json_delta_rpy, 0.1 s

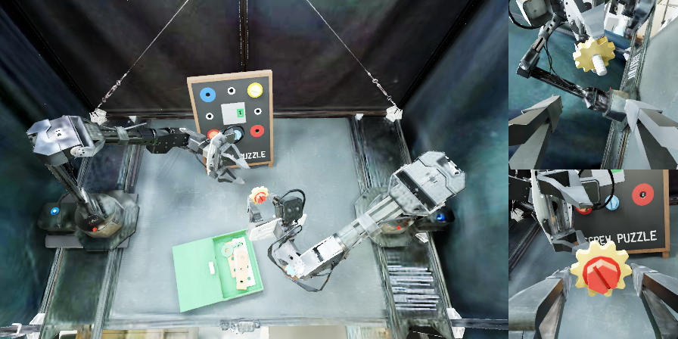R -13 -40 242, 88 40 -27, 32 -90 -29, 53. L 58 5 234, -54 -84 0, -27 17 -95, 58. Camera -286 -20 962, 44 -1 -90, -1 -100 0

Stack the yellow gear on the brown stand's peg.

{"right": {"grip": 0.20}, "left": {"position": {"x": -0.8, "y": -3.4, "z": 0.9}, "rotation": {"roll": 0.1, "pitch": 0.3, "yaw": 0.5}, "grip": 0.99}}
